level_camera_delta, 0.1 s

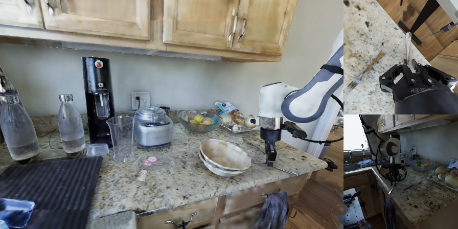R 459 376 529, 17 98 -11, -45 -3 -89, 26. Camera 398, 2 31 95, 100 -5 0

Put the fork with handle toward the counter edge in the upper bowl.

R496508504503500500499
